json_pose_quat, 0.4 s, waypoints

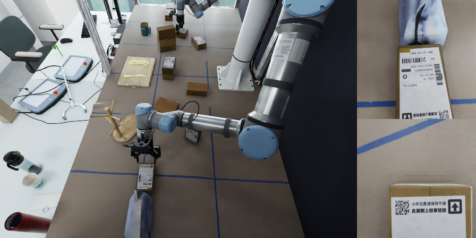R 441 -578 35, 0 1 -100, -37 -93 -1, 88. L 576 757 79, 0 48 -88, 100 -1 0, 87. Camera 408 1111 1003, 1 -57 -82, -100 -3 1
{"right": {"position": [0.441, -0.578, 0.035], "rotation": [0.004, -0.982, 0.189, -0.001], "gripper": 0.088}, "left": {"position": [0.576, 0.757, 0.079], "rotation": [0.176, -0.689, -0.681, -0.176], "gripper": 0.087}}

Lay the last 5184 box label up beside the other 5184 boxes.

{"right": {"position": [0.441, -0.578, 0.032], "rotation": [0.002, -0.982, 0.189, 0.000], "gripper": 0.048}, "left": {"gripper": 0.088}}
